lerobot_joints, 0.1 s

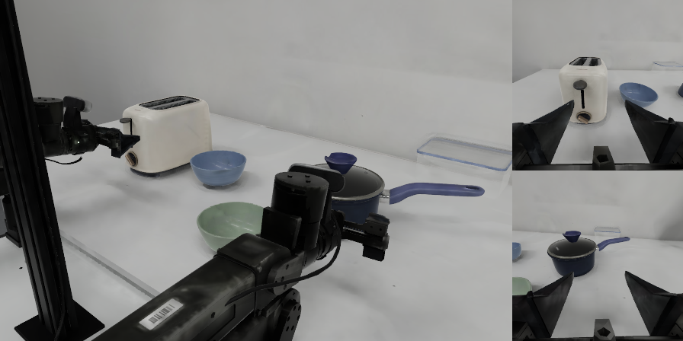R joints 4 -1 1 -10 -1 -4, 241 -285 113, 98 9 -19, 10 -99 4, 88. L joints -2 0 0 -7 -2 -2, 243 292 124, 99 -1 -15, -1 -100 2, 88. Camera -300 -555 433, 71 59 -38, 64 -77 0
{"right_j1.pos": 4.4, "right_j2.pos": -0.6, "right_j3.pos": 1.4, "right_j4.pos": -10.0, "right_j5.pos": -1.0, "right_j6.pos": -3.6, "right_grip.pos": 100, "left_j1.pos": -2.1, "left_j2.pos": -0.2, "left_j3.pos": 0.1, "left_j4.pos": -6.6, "left_j5.pos": -2.2, "left_j6.pos": -1.8, "left_grip.pos": 100}

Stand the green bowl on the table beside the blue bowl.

{"right_j1.pos": 4.4, "right_j2.pos": -0.6, "right_j3.pos": 1.4, "right_j4.pos": -10.0, "right_j5.pos": -1.0, "right_j6.pos": -3.6, "right_grip.pos": 100, "left_j1.pos": -8.0, "left_j2.pos": -0.2, "left_j3.pos": 1.2, "left_j4.pos": -9.3, "left_j5.pos": -6.5, "left_j6.pos": -0.8, "left_grip.pos": 54}
